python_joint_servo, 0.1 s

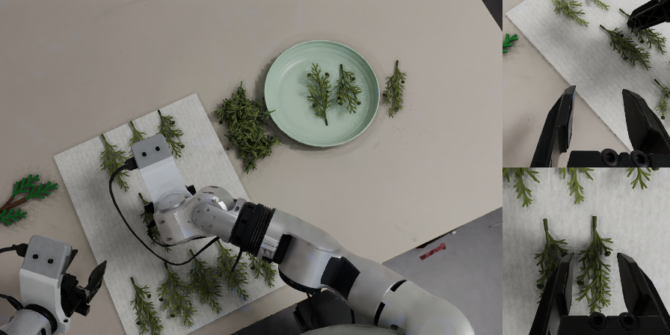R joints -70 17 30 57 86 41 -67, 341 87 29, 43 1 -90, 5 -100 1, 38. L joints 6 80 4 -9 -53 33 -40, 283 230 88, 55 -49 -67, -66 -75 1, 41. Camera 89 54 926, 27 -11 -96, -36 -93 0
right.servo_j([-1.219, 0.303, 0.529, 0.997, 1.498, 0.708, -1.177])
right.gripper.move(0.038)
left.servo_j([0.099, 1.394, 0.063, -0.166, -0.920, 0.579, -0.700])
left.gripper.move(0.041)

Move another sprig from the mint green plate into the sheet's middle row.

right.servo_j([-1.243, 0.291, 0.483, 0.890, 1.557, 0.763, -1.295])
right.gripper.move(0.039)
left.gripper.move(0.043)
